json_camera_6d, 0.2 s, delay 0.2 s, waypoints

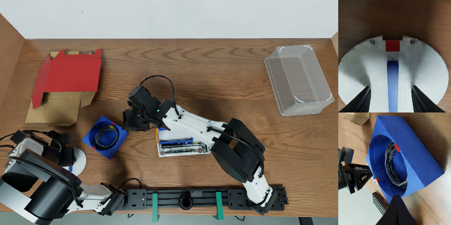R -174 57 756, -74 35 58, 66 20 73, 0. L -403 194 791, 2 37 93, 99 -14 4, 43. Camera 820, -2 -37 -93
{"right": {"position": [-0.174, 0.057, 0.756], "rotation": [-0.139, -0.916, 0.375, 0.659, 0.197, 0.726], "gripper": 0.000}, "left": {"position": [-0.403, 0.194, 0.791], "rotation": [-0.145, -0.917, 0.371, 0.989, -0.141, 0.039], "gripper": 0.043}}

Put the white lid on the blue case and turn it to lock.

{"right": {"position": [-0.173, 0.056, 0.756], "rotation": [-0.143, -0.913, 0.381, 0.664, 0.197, 0.721], "gripper": 0.000}, "left": {"position": [-0.404, 0.197, 0.792], "rotation": [-0.141, -0.917, 0.373, 0.990, -0.142, 0.024], "gripper": 0.042}}
